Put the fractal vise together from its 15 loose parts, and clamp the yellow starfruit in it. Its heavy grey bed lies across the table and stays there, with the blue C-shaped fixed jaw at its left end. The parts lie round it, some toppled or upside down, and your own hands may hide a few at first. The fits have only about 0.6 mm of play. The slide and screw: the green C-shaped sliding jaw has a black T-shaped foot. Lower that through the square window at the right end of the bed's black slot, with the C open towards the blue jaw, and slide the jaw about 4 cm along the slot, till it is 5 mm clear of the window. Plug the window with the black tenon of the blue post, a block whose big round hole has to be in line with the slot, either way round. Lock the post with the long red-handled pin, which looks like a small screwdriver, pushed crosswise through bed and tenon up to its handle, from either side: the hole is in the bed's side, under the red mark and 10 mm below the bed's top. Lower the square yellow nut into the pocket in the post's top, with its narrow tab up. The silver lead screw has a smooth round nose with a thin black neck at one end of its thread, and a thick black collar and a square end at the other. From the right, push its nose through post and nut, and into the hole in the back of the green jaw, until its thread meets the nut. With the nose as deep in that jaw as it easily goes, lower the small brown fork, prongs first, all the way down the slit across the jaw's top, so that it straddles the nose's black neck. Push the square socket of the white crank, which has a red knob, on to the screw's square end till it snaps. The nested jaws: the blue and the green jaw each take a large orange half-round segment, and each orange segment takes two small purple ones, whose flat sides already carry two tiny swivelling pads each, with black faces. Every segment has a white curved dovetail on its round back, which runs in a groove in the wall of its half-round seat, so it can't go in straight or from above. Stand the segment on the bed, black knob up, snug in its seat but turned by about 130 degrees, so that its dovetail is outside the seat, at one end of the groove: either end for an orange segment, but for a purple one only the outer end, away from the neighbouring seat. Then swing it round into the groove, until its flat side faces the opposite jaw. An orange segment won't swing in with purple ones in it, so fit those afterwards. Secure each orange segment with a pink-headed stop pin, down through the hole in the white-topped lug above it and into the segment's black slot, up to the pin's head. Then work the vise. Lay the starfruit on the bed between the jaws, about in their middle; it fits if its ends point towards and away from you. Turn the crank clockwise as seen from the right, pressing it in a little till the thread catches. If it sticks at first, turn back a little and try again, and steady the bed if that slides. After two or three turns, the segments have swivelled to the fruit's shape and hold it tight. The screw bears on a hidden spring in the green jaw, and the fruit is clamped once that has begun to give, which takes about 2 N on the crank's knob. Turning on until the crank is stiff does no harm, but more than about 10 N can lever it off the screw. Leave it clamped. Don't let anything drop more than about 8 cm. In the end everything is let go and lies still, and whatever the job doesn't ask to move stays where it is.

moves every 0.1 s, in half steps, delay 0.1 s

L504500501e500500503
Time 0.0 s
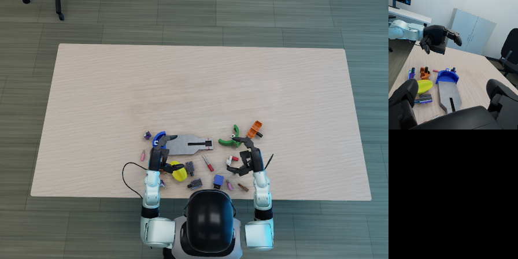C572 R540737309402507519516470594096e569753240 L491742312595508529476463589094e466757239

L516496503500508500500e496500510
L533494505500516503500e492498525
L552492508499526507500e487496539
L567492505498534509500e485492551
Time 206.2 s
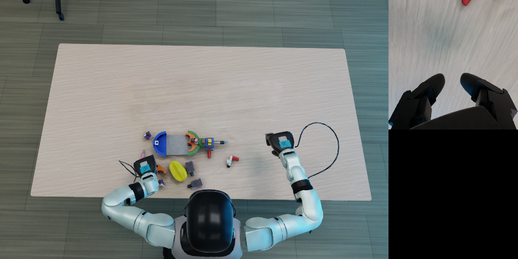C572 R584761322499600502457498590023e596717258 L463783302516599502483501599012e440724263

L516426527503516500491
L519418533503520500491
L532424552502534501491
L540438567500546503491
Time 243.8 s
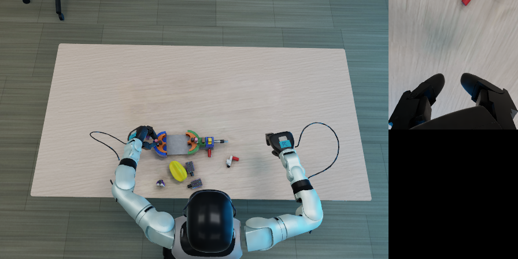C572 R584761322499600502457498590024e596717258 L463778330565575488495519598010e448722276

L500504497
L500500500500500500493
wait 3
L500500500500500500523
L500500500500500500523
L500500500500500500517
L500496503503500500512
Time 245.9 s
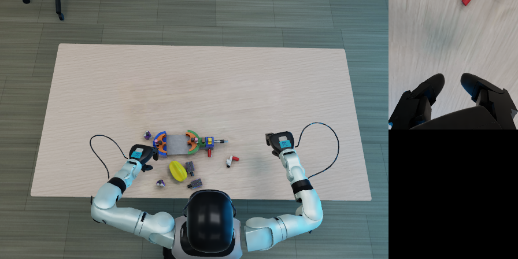C572 R584761322499600502457498590024e596717258 L464772303528594482548502588026e438708260

L528540421520550520506
L515532455512530510505
L506518481505512504505
L503510487502504501505
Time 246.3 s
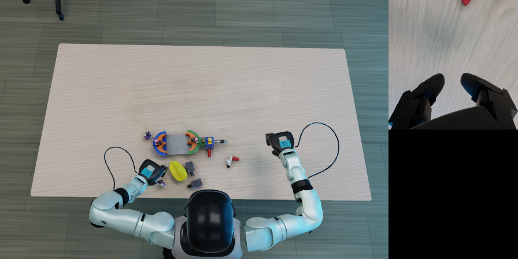C572 R584761322499600502457498590024e596717258 L468778291513598488571500570027e437708258

L502504491500500500505
L502504491497500500505
L504504490496502499505
L504504490496502499505
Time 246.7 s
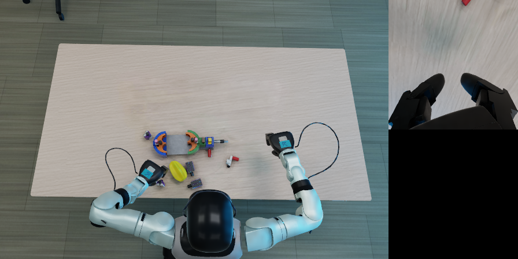C572 R584761322499600502457498590024e596717258 L468779290512599489572499570027e437709258

L504504493498500499505
L501502496498500499505
L501500498498500499505
L500500500500500500505
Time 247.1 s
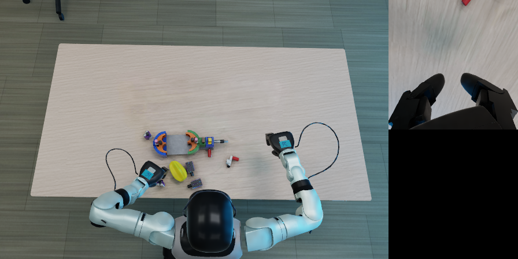C572 R584761322499600502457498590024e596717258 L469779289512598487572500569027e437709258

L499500502500500500505
L499500502502500501505
L499500502500500500505
L499500502500500500505
L500500500500500500505
L500500500500500500505
L500500500500500500505
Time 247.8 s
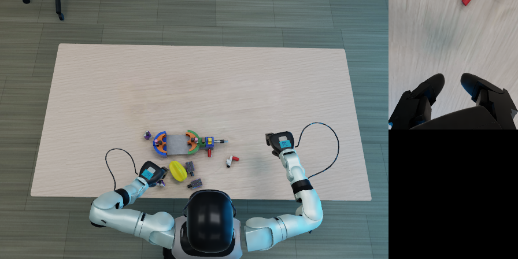C572 R584761322499600502457498590024e596717258 L468779289512598487572500569027e437709258

L501504498500500500505
L501510498500500500505
L501522498500498500505
L498532499500498500505
L496528499500498500505
L496522499500498500505
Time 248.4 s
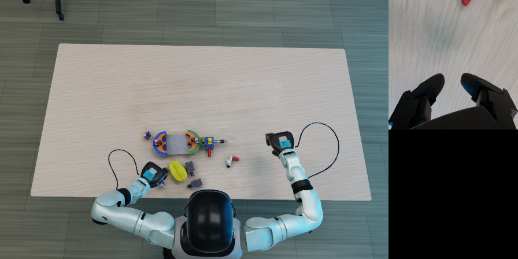C572 R584761322499600502457498590024e596717258 L469784289513598488573499569027e437712260

L496512499499496502505
L497506497499498502505
L497502497499498502471
L500502497500498500471
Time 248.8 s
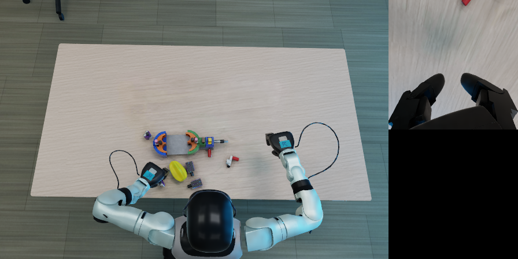C572 R584761322499600502457498590024e596717258 L469785289512599488572500569024e438713261

L500502497500498500481
L500502497498498499493
L500502497498500499493
L500502497497500500493
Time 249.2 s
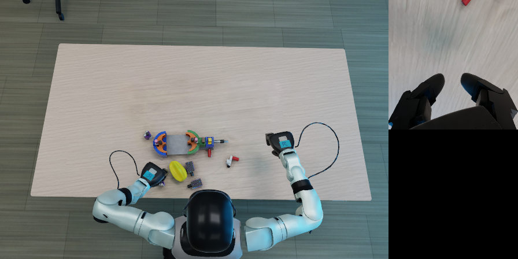C572 R584761322499600502457498590024e596717258 L469785289512599489572499570010e438713261

hold
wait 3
L500496500
L500492500500500500493
L502482501
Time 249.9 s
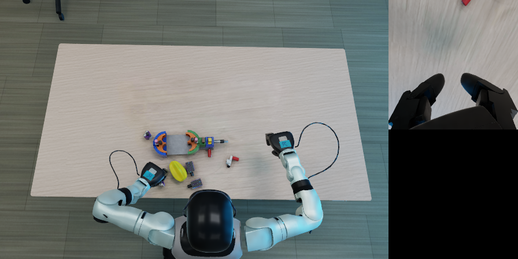C572 R584761322499600502457498590024e596717258 L469785289512598487572501570010e437713260

L503470508503498500493
L512456523504492498493
L518448537504484498493
L527434558504474498493
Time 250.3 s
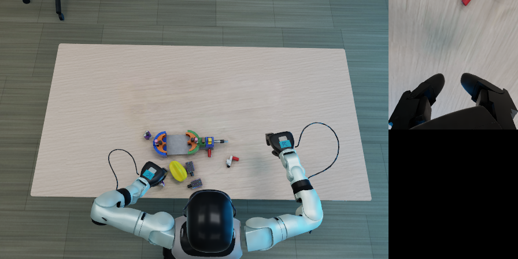C572 R584761322499600502457498590024e596717258 L469780290512598487570501572010e437710260

L532424570506466500493
L539426589506456500493
L543434598506450500493
L546456611506442500493
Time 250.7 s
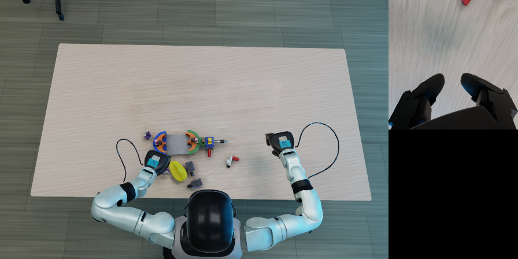C572 R584761322499600502457498590024e596717258 L475769302514599491553501585010e439709263

L543472619507436501493
L542486626509432502493
L532486634511430502493
L526494620511436502493
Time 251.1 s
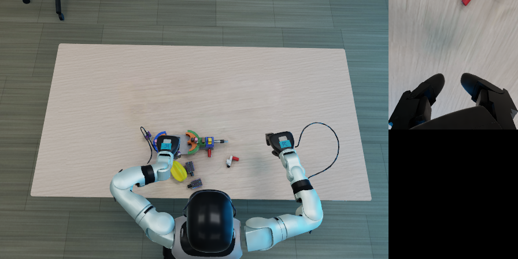C572 R584761322499600502457498590024e596717258 L487769319516598494523502597010e450716279

L519498606513444500493
L506508579511462502493
L497516556511476502493
L493520536513488500493
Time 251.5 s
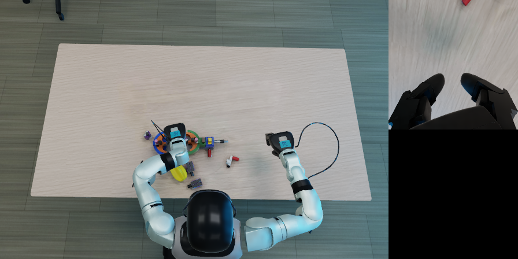C572 R584761322499600502457498590024e596717258 L491774333516599499493502600010e466724287

L495520527513494500493
L500506524511498499493
L500496524513500500493
L501492517510502501493
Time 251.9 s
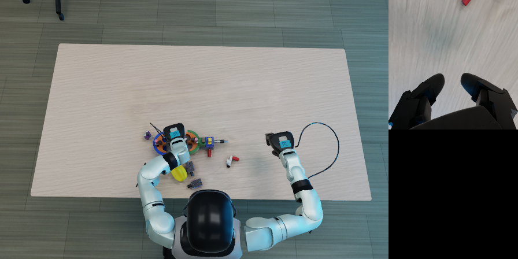C572 R584761322499600502457498590024e596717258 L491779335516599501491501600010e468727287

L502490513507502501493
L502490510
L502490510
L502490510
L502490510
L502490510
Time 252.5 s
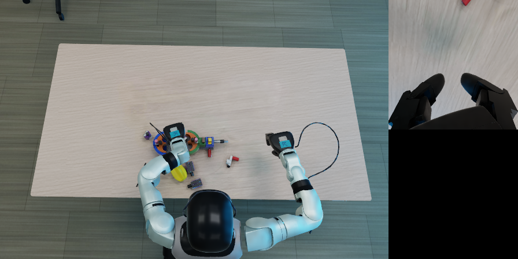C572 R584761322499600502457498590024e596717258 L491779335516599502491499600010e468728287

L501490508
L501492508
L500492506
L500492506
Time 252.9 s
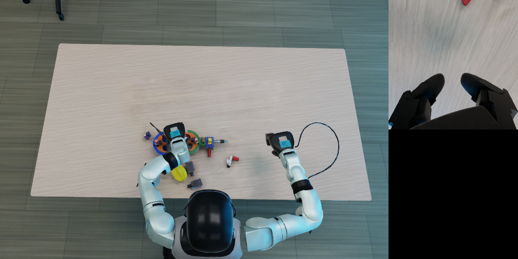C572 R584761322499600502457498590024e596717258 L491779336516599503492498600010e468728287

L499494504
L499496504
hold
hold
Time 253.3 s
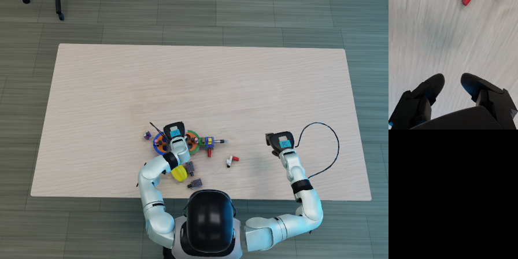C572 R584761322499600502457498590024e596717258 L491778336516599504491497600010e469728287

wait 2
L507502501503494500493
L510504504504490501493
L510506504504486501493
L507512501503482500493
L507512498501484498493
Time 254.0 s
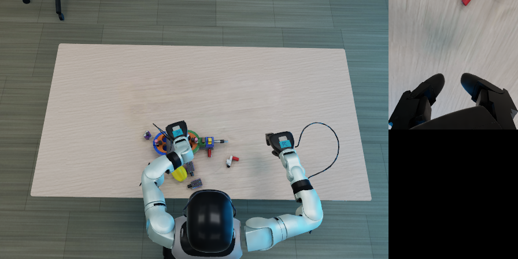C572 R584761322499600502457498590024e596717258 L493778338515598509485493599010e472729287

L507510498500492500493
L508506499
L513506500500502500493
L517504502500506500493
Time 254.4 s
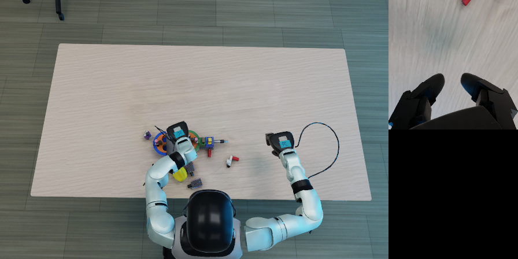C572 R584761322499600502457498590024e596717258 L494779338514599510481493598010e475730287

L500500500500500500493
hold
hold
hold
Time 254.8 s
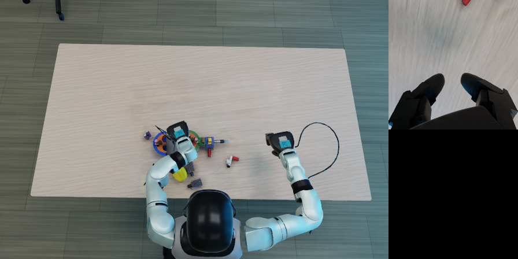C572 R584761322499600502457498590024e596717258 L494779338514599509480493598010e475730287

L503502500500500500521
L503500500500500500521
L500500500500500500514
L500504497497500500511
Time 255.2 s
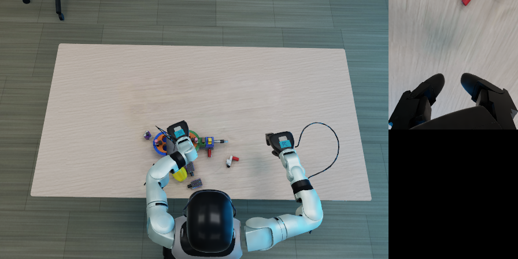C572 R584761322499600502457498590024e596717258 L494779338514598511480492598018e475730288

L501498496497500500508
L498492496497500500507
L498478496497500500506
L498468496500500500506
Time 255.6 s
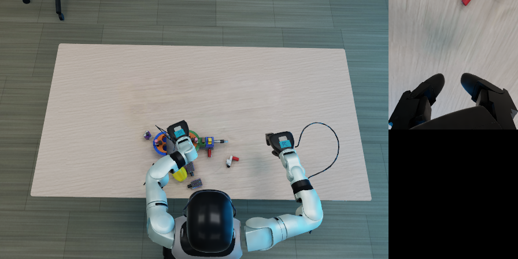C572 R584761322499600502457498590024e596717258 L494777338514599510481492598021e475729288

L501470496498500499505
L501478496498500499505
L500488497500500500505
L500496497497500500505
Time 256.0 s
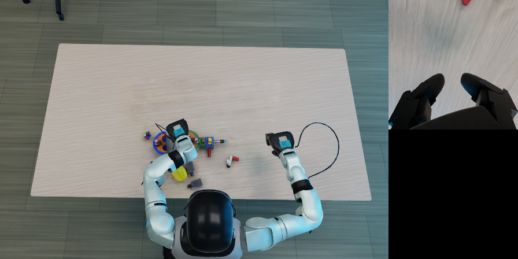C572 R584761322499600502457498590024e596717258 L494773338514598510481492598021e473727288

L500498500500500500505
L498500499500498500505
L497502497499498502505
L498502499497498500505
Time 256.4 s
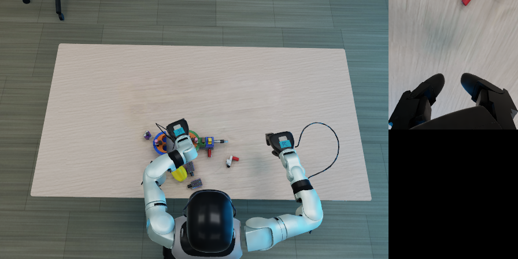C572 R584761322499600502457498590024e596717258 L494772338514598511481492598021e473727288

L500504497498500499505
L500502500500500500505
L500500500500500500505
L500500500500500500505
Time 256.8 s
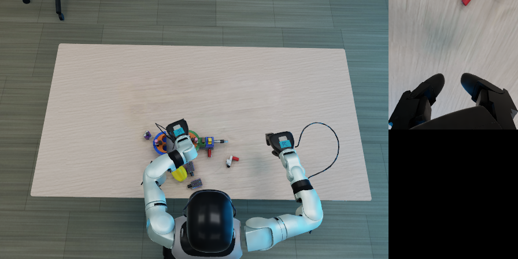C572 R584761322499600502457498590024e596717258 L494773338514599510480493598021e473727288

L500500500500500500505
L497496500506502500477
L497490500510506498477
L490492499528514495485
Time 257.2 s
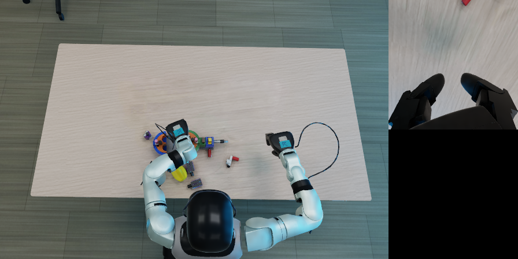C572 R584761322499600502457498590024e596717258 L493772338514598511481492598010e471728288

L484496500542522491500
L485518503549526489500
L496532507549526489500
L501548508538520493500
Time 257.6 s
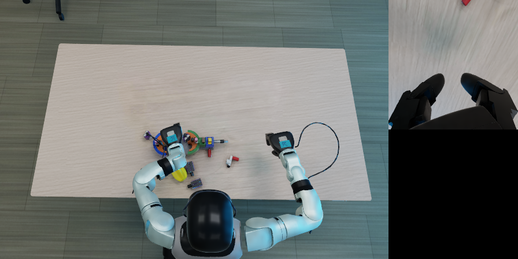C572 R584761322499600502457498590024e596717258 L489776337519594529490473596000e463733282

L496552507527512497500
L498546506514506499500
L499542504507504501500
L496528502
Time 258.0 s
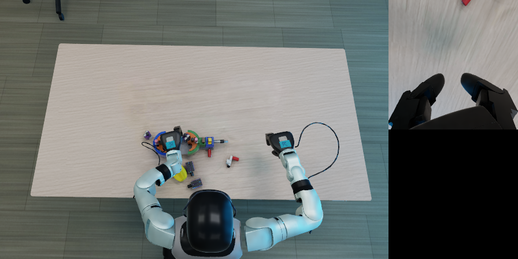C572 R584761322499600502457498590024e596717258 L489785338525588540495460591000e464739278

L494520500
L497514497
L500508497
L498506496
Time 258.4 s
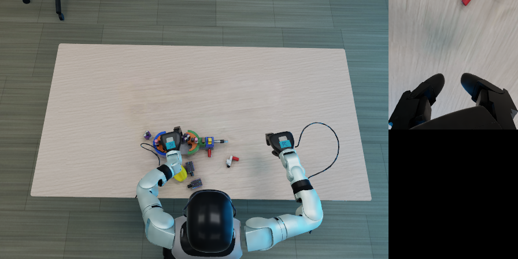C572 R584761322499600502457498590024e596717258 L489787338524588541495459591000e465741278

L500504494
L501504496
L501504496
L500504497
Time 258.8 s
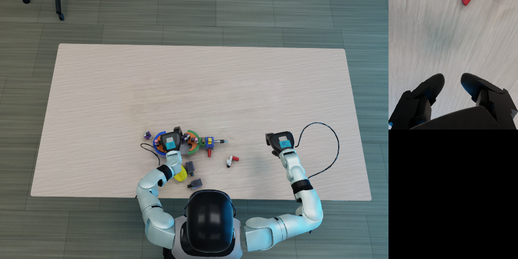C572 R584761322499600502457498590024e596717258 L489788338524588541495459591000e465741278

hold
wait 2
L503500500
L506500500
L508500499
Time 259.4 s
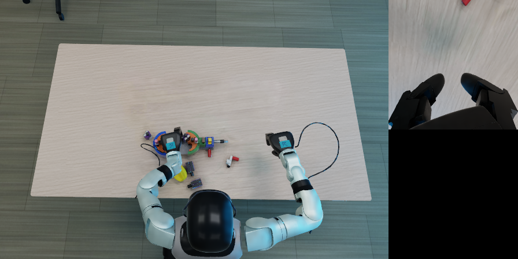C572 R584761322499600502457498590024e596717258 L489788338524588541496459591000e465741278

L511500499
L513500500
L514498502
L515498505
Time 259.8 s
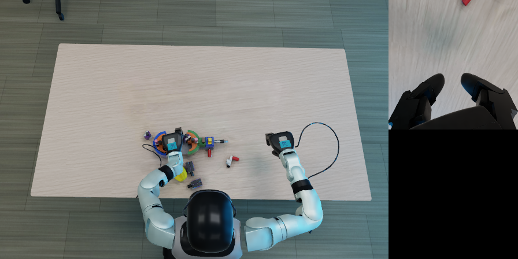C572 R584761322499600502457498590024e596717258 L490788337523588541496459591000e467741278

L515496507
L514496512
L514496515
L513496516
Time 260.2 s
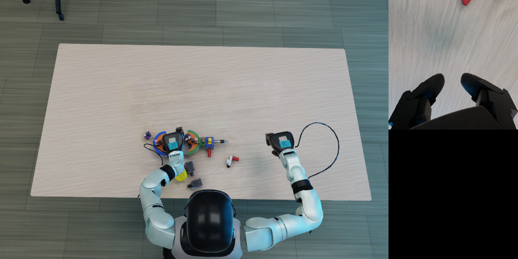C572 R584761322499600502457498590024e596717258 L490789339522588541495459591000e468741279

L514496517501504496500
L513496516501504496500
L513494516
L506494511
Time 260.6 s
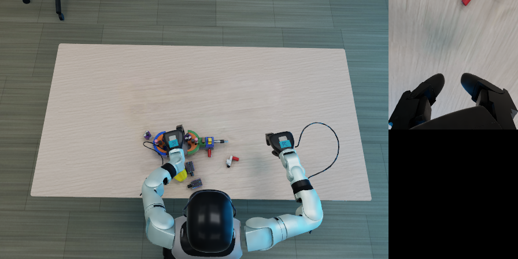C572 R584761322499600502457498590024e596717258 L491789341523588541495459591000e470741279

L499494507
L496494502
L490496496
L494498495
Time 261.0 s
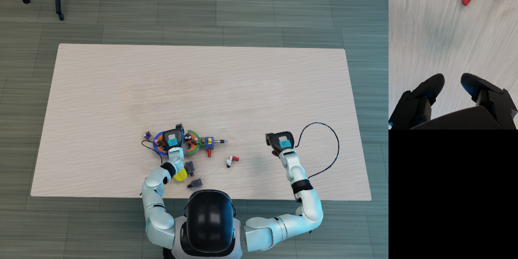C572 R584761322499600502457498590024e596717258 L490788342524588541495459591000e470741279

L498500490
L500498487
L499498486
L500498484
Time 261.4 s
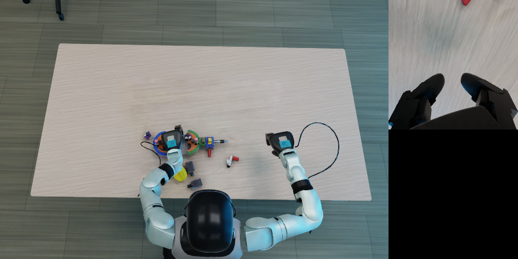C572 R584761322499600502457498590024e596717258 L489788339524588541496458591000e467741278

L500498484
L502500486
L505500491
L508498497
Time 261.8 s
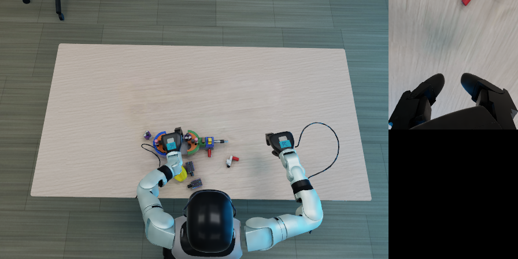C572 R584761322499600502457498590024e596717258 L490788337524588541497458591000e466741278

L510498501
L516500503
L516498506
L513496509
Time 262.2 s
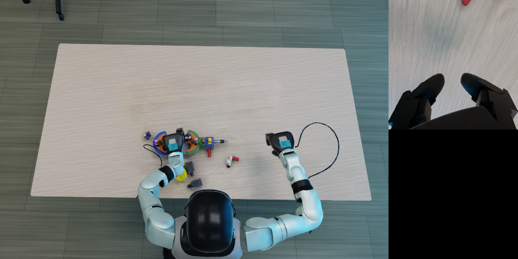C572 R584761322499600502457498590024e596717258 L491788337524588541497458591000e467742278

L512496510
L512496513
L513496516
L514496517
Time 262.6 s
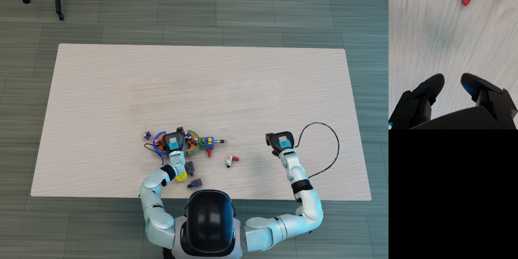C572 R584761322499600502457498590024e596717258 L491789338522588541496459591000e469742278

L514494517
L513494519
L513494519
L513494519
